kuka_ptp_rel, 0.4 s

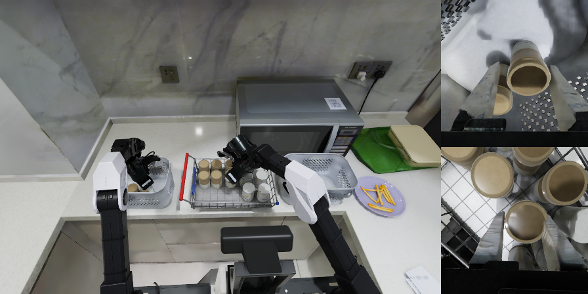R joints 38 140 -130 51 4 -7, 414 13 136, 34 35 -87, 72 -70 0, 46. L joints 6 139 -114 64 -7 50, 411 367 78, 6 -6 -100, -70 -72 0, 57. Camera -94 66 835, 69 -1 -73, -3 -100 -1

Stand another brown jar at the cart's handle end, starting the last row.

R: PTP_REL {A1 -0.02, A2 -0.34, A3 2.11, A4 -1.70, A5 0.02, A6 -0.05}
R: GRIP(30.9)
L: PTP_REL {A1 -0.28, A2 0.39, A3 -1.30, A4 1.17, A5 0.23, A6 -0.18}
L: GRIP(29.7)
